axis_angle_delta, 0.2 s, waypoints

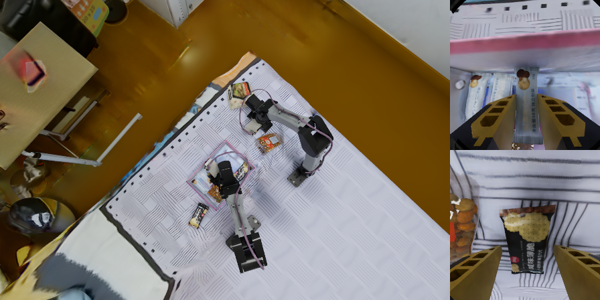R 352 -238 18, 0 0 -100, 100 6 0, 77. L 336 115 54, 58 10 -81, 8 -99 -7, 30. Camera 281 84 1085, 9 -8 -99, -70 -71 0

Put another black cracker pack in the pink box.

right position: -0.3 -0.1 -0.8; rotation: 0.08 0.41 0.91 0.4; gripper: 7.8
left position: -0.5 0.2 -2.1; rotation: 0.44 0.89 -0.06 1.0; gripper: 2.7
